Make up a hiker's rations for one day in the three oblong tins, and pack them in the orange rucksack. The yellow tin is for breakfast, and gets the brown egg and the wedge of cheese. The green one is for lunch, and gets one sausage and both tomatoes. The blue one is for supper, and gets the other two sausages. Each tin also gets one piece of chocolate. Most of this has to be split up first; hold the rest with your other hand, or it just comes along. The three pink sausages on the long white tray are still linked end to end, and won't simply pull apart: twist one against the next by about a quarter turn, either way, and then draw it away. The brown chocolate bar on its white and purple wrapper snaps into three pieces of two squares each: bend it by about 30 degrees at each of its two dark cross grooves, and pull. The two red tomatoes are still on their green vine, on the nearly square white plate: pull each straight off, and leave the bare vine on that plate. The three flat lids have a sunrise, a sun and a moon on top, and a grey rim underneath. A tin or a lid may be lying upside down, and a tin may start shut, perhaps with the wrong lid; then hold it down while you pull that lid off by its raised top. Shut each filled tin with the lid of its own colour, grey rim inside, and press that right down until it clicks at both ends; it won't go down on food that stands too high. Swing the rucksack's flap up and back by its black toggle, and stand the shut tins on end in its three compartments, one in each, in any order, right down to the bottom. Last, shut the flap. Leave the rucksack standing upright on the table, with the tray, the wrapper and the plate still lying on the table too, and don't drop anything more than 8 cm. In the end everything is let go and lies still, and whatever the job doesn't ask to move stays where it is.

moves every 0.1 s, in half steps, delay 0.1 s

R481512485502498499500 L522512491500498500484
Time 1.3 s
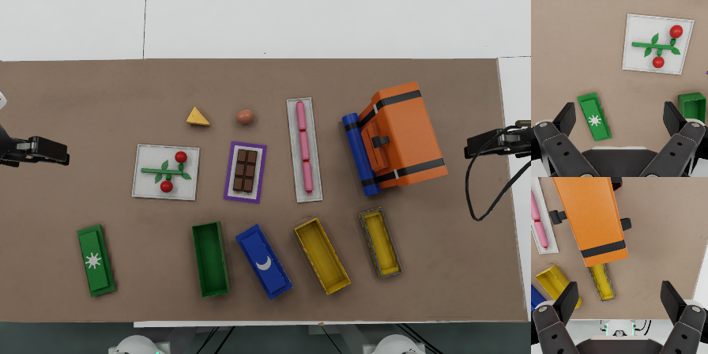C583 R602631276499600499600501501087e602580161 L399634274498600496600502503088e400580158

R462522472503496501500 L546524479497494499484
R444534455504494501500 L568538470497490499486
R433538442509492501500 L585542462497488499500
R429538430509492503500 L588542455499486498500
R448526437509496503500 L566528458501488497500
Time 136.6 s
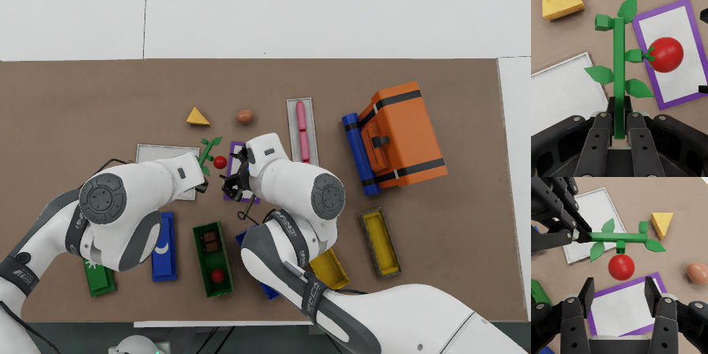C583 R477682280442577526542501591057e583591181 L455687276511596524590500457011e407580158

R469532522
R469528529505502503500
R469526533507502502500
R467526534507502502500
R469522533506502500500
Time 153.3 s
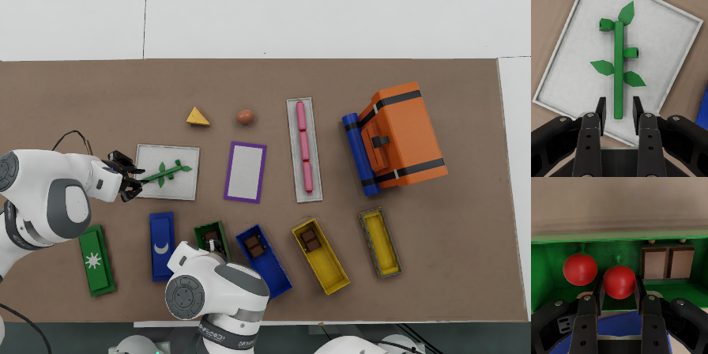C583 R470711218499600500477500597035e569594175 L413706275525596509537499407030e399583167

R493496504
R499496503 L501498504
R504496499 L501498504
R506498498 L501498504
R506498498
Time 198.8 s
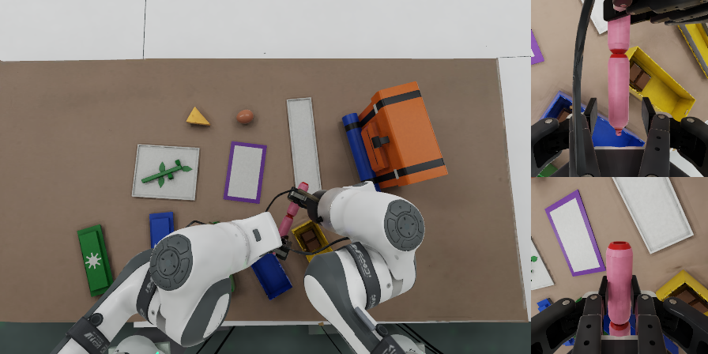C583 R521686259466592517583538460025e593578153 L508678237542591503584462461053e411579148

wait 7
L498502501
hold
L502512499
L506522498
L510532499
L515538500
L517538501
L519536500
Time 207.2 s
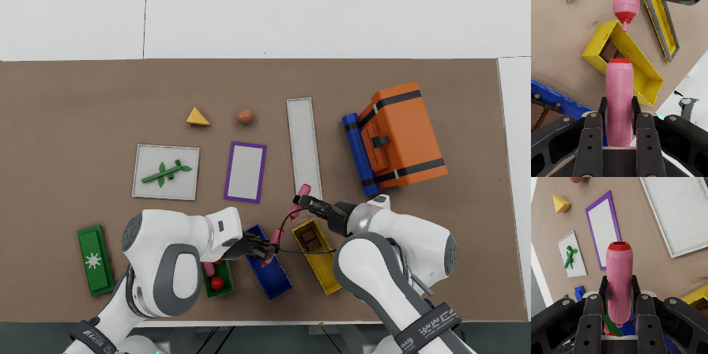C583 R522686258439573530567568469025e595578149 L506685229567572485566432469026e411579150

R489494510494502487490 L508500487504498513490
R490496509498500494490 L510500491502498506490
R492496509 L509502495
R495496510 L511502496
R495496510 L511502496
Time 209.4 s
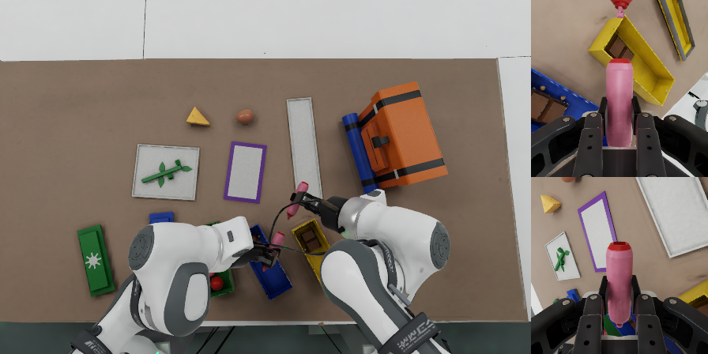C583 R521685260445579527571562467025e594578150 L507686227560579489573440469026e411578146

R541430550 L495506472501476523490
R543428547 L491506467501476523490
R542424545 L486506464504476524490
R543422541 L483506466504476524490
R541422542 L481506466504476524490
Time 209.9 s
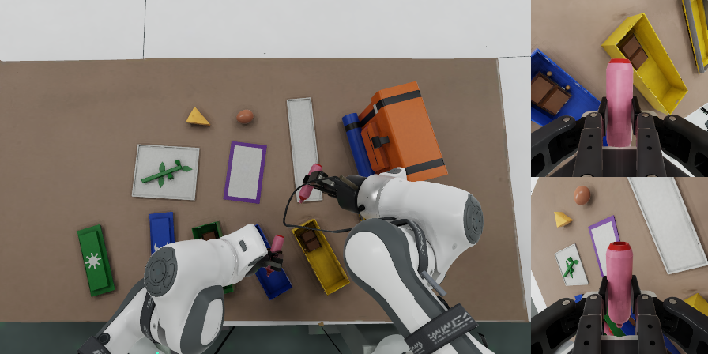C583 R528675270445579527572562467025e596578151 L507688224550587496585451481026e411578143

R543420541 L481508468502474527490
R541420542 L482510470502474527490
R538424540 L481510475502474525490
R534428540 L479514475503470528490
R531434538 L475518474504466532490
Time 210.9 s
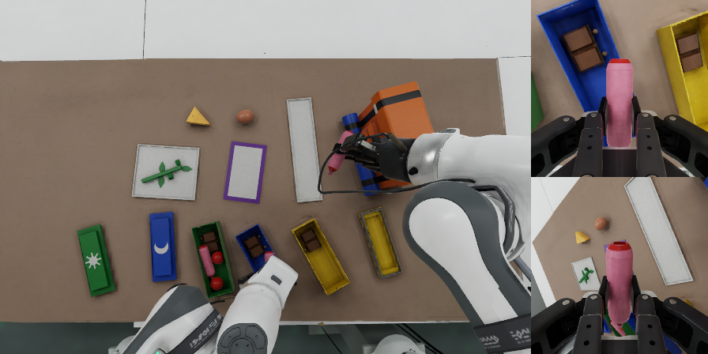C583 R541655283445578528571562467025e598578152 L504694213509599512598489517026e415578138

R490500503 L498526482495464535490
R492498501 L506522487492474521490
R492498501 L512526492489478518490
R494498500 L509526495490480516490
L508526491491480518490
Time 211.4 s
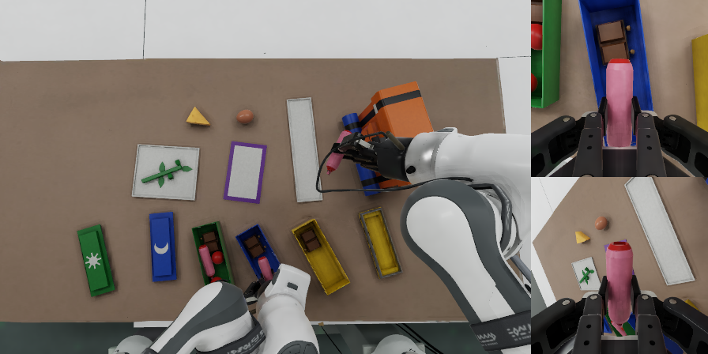C583 R540655284444578527571562467025e598578153 L502697211487598514593507537026e417580146

L511524488490484514490
L512524486490486514490
L510524484492488515490
L509524482492488515490
L510520484493492511490
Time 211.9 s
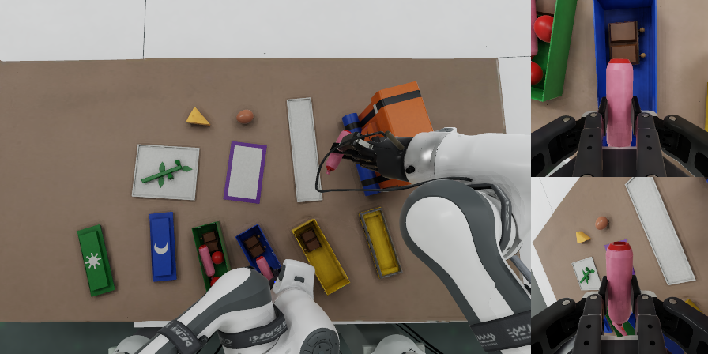C583 R540655284444578527571562467025e598578153 L502700211477597512587515547026e418582158

L509516489492496507490
L506510494493498504490
L503508495493500504490
L502506493495500504490
L502506493495502504490
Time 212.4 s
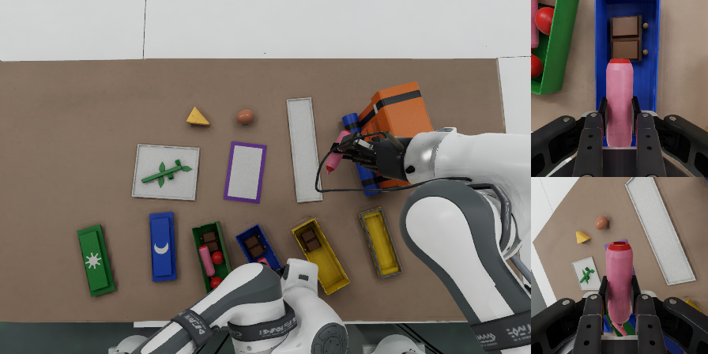C583 R540655284444578527571562467025e598578153 L502701210474596510585518550026e420584163

L502506493
L503506495
L501504497
hold
hold
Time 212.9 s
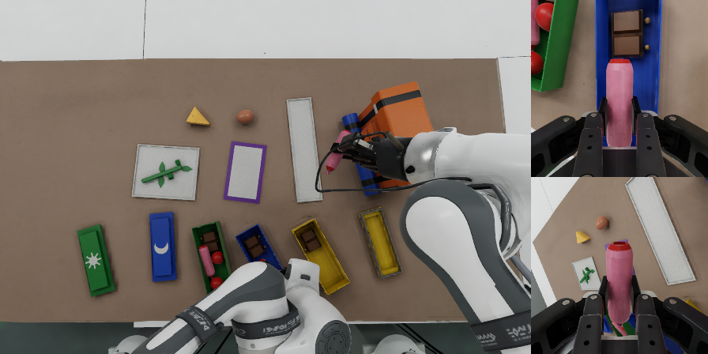C583 R540655284444578527571562467025e598578153 L503702209472596508585521549026e420585164

hold
hold
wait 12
L499504503
L499510503
L501522502
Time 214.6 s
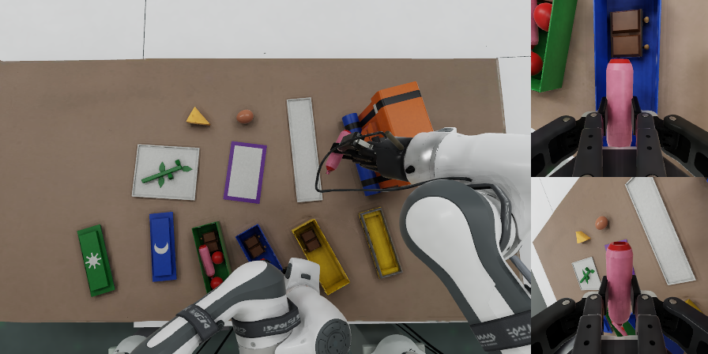C583 R540655284444578527571562467025e598578153 L503702209472596508585521548026e420585165

L500534500
L499542498
L503548495
L506544494499496496490
L506542492499494496490
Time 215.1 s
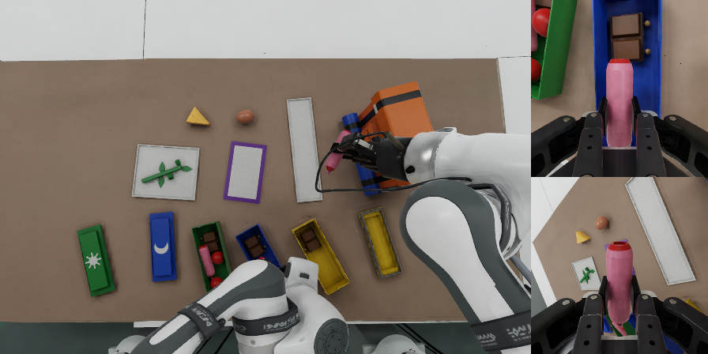C583 R540655284444578527571562467025e598578153 L502705210471595509586521547026e421585165

L506540492499494496490
L504538492499494496490
L503538491499494496490
L503540491499494496490
L506534492
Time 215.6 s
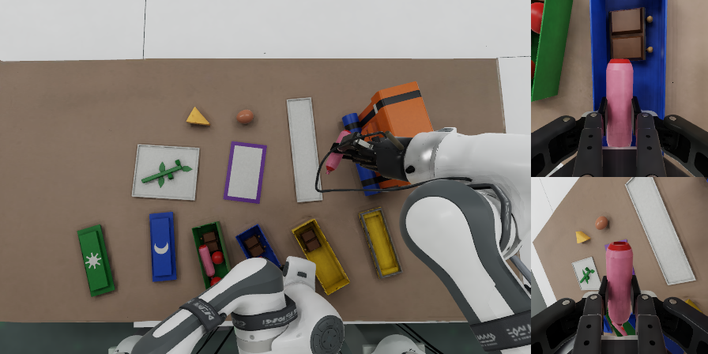C583 R540655284444578527571562467025e598578153 L501708209472595509586521547026e421586167

L506530494
L508526493
L508524493
L508522493
L508522493
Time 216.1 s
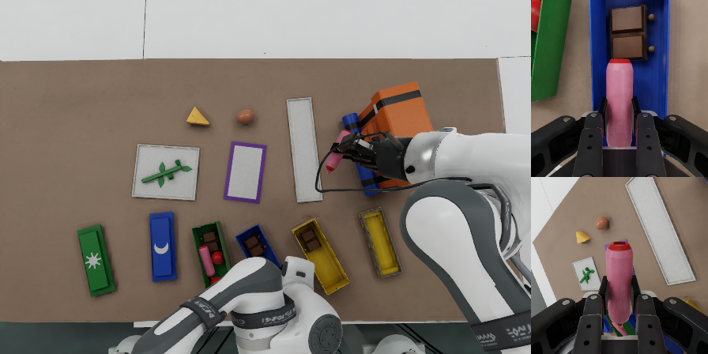C583 R540655284444578527571562467025e598578153 L501709209472596509585521547026e421586167

L506520494
L505516496
L504508499
hold
L501496502
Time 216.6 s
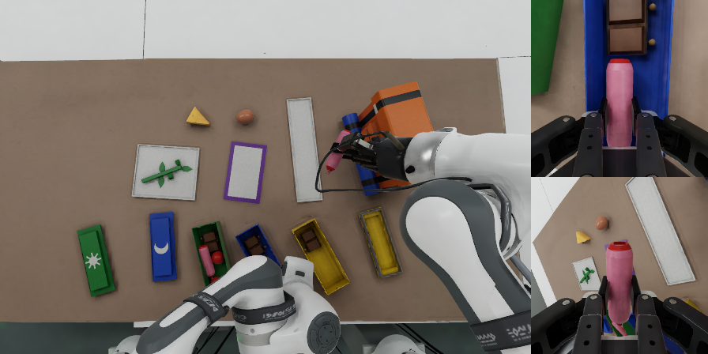C583 R540655284444578527571562467025e598578153 L502713208473596507585520549026e422587169

L501494502
L501494502
L501494502
L501494502
L501494502
L501494502
L499494503
L498496501
L496496501
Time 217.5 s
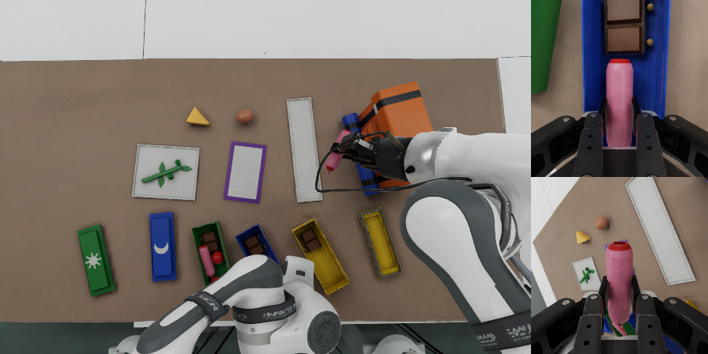C583 R540655284444578527571562467025e598578153 L502712208473596507585520549026e422587169

L496496499
L496496499
L496496499
L496498499
L496498499
L496498499
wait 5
L499502498500502500514
L499502498500502500507
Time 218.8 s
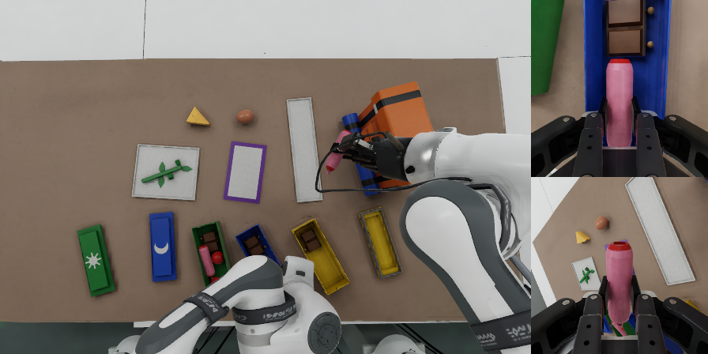C583 R540655284444578527571562467025e598578153 L502712209473596508585520549026e422587169

L499502498500502500507
hold
hold
hold
hold
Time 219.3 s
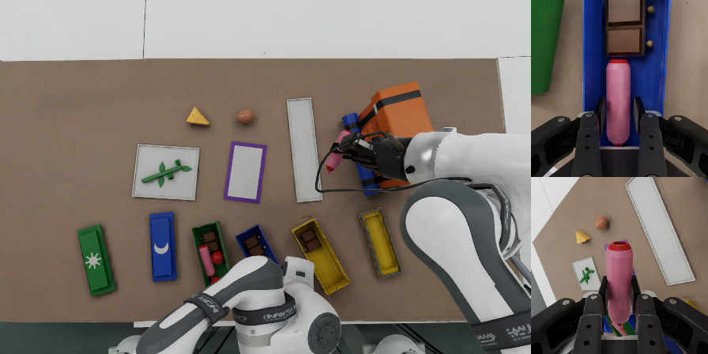C583 R540655284444578527571562467025e598578153 L502712208473596508585520549033e422587169

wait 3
L503496501
L504492501
L506470504
L509448508
L501428523
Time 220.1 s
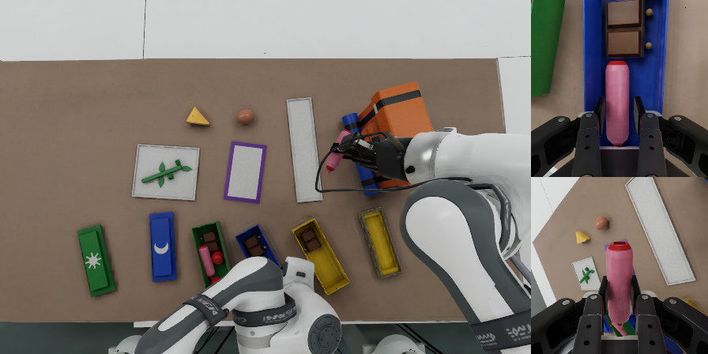C583 R540655284444578527571562467025e598578153 L502711209473596509585520548033e421586168

R499500498 L493416536
L487422538494496500500
R493506485499498496490 L475434548493494498500
R487510473500494494490 L469446554491494499500
R481512462499490492490 L463454562491494499500
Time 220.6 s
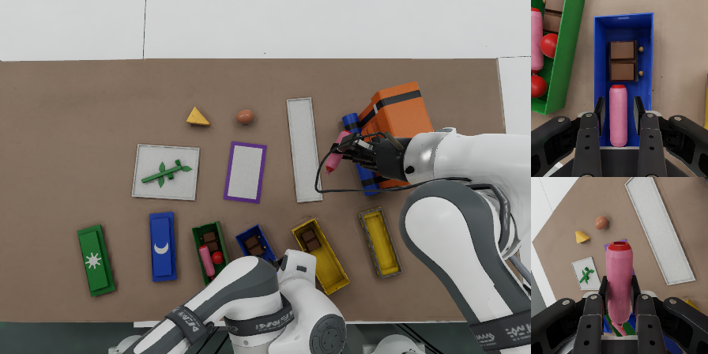C583 R539655283445579527572562467025e598578153 L499698217472595512586519548033e419583162

R487508466499492492490 L474468544491494499500
R483510453500488487490 L473472547491494497500
R480514437501484483490 L468474552491496497500
R472518421502482480490 L461470563491496497500
R479510429501486485490 L469474548491496497500
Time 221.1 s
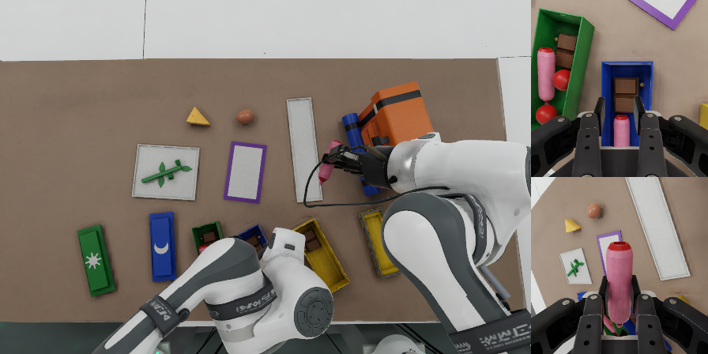C583 R535659278448583522578556473025e597578152 L493692229471595513586519548033e417583161

R480512425501486483490 L468476550491494497500
R484514423502484480490 L465478553491494497500
R477520417501480477490 L460476563491496497500
R482514432501486483490 L468482550491496497500
R481514428498486482490 L465482555491496497500
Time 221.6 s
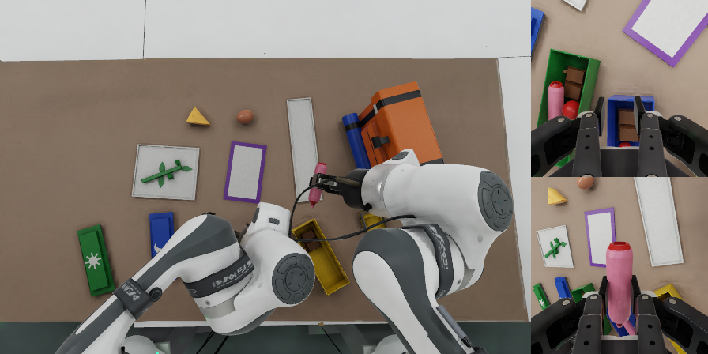C583 R529664266455588517587547486025e597577147 L485688241471595512585520548033e415583162

R484516425500486479490 L465484560491496497500
R479520416499482477490 L459484570491496497500
R486514429498488482490 L470490556492496496500
R485514427498486482490 L469494560492496496500
R488516424498486480490 L468498565491496497500
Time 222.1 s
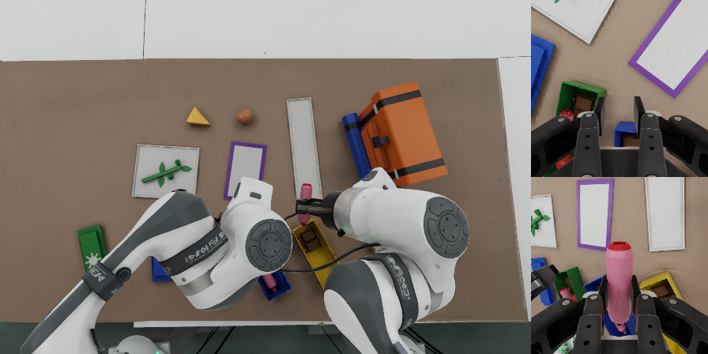C583 R523669255464592513593537498025e596577143 L477683252472595512585520549033e413583164

R484522417498482475490 L462498577491498497500
R489514432498488482490 L471504566491498499500
R486516431500486479490 L469506573491498499500
R489520428499484477490 L468508577493498498500
R484524419500482475490 L461506588493498498500
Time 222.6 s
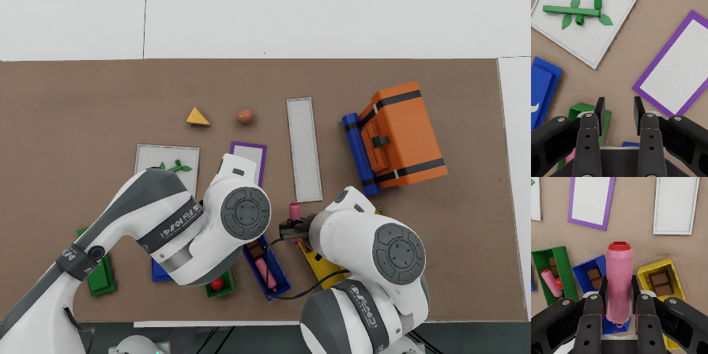C583 R518674243473596509596526511025e595577141 L470680262472595511585520549033e412584167

R480530412500480473490 L462506584493498498500
R478532411502480472490 L466510576491498497500
R481532416502480472490 L471512568491498497500
R483538421502480472490 L484516549493498498500
R482542426500480473490 L494518533493498498500
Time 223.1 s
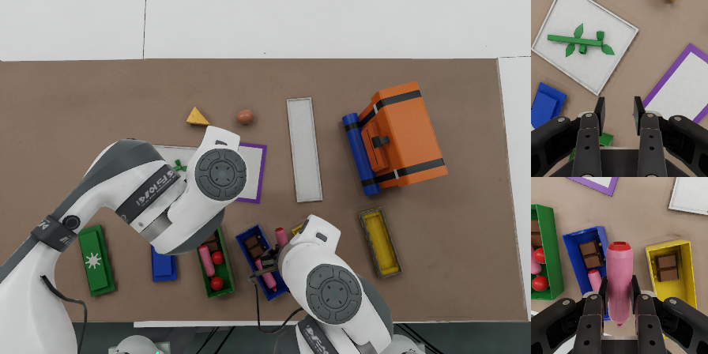C583 R512682228487599507596511527025e593577140 L462678274472595511585519548033e410586173

R482544430500480473490 L500520521494498500500
R480552439500482473490 L500518515494498500500
R480556450498484475490 L500518513494498500500
R483556459498488480490 L502518512494498500500
R486550469496490482490 L504518511493498498500
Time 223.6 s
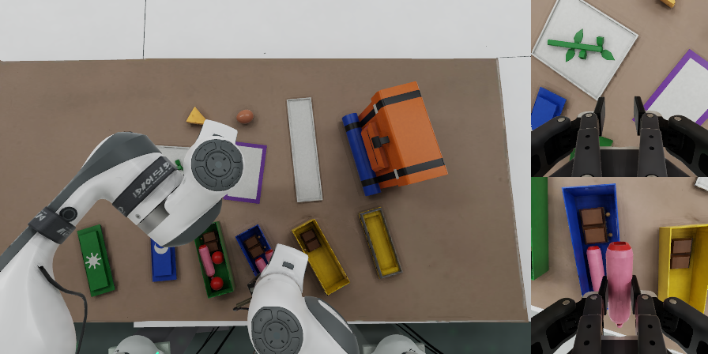C583 R508691215501600508591496542025e590578140 L461678276472595510585520549033e410587175

R489534480498494488490 L506516511
R490526489499498490490 L506510506
R491520492499500492490 L505502503
R490518495500500494490 L503496497
R490516495500500494490 L501492496
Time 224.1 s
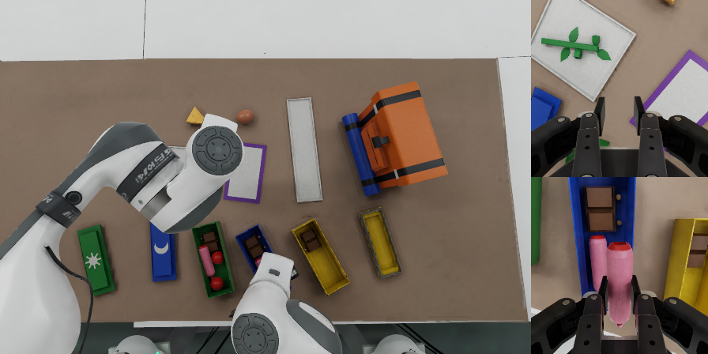C583 R507697211507599507587490548025e588578145 L462681278473596507585520549033e409589179

R489516497500502494490 L498492494
R489516497500502494490 L494494496
R487518498 L494496496
R487514500501502496490 L492496496
R486508502 L492496496
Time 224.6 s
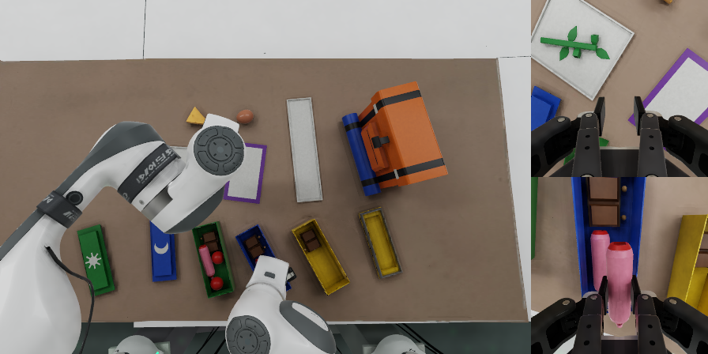C583 R506701209510599507586488550025e587579147 L463680278473596507585520549033e410589179

R487504506 L492496496
R488500508 L494498496
R488498508 L494500496
R488498508 L494502496
R487498506 L495504497
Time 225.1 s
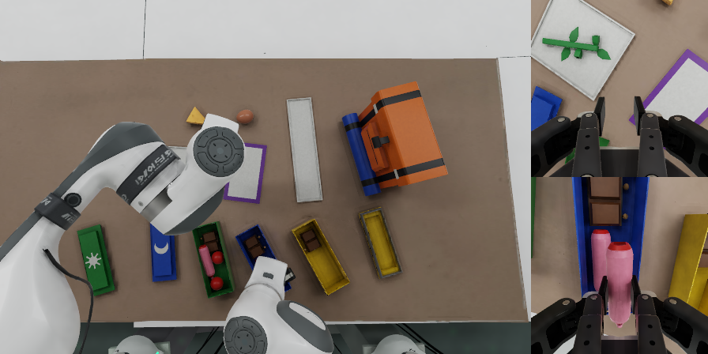C583 R506702209511599508585487550025e586579148 L462680278473596507585520549033e410589179

R493500504 L496504499
hold
hold
R504498499
R506496498 L503500503
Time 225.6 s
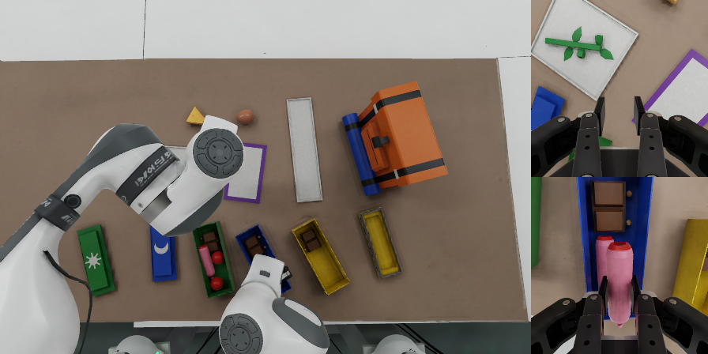C583 R504702209510599507586487549025e585579150 L461680277472596507585521549033e410589178

R506496498 L503500501
R504498499
R504498499
hold
hold
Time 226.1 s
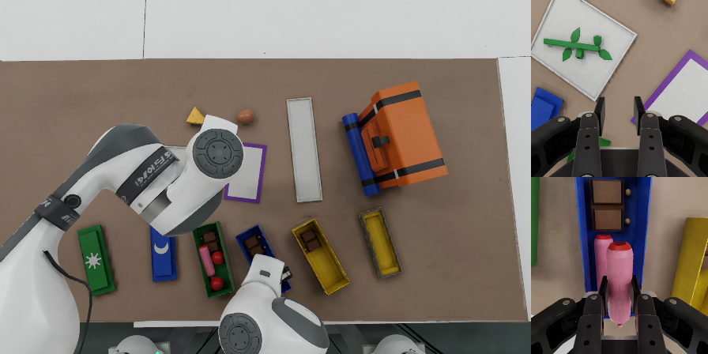C583 R505702209511599507586487549025e585579150 L462680277473596507585520549033e410589178

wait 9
R502502499
R499508496502504499490
R499518496
R499526496
R499528496
R499532498
R496536499
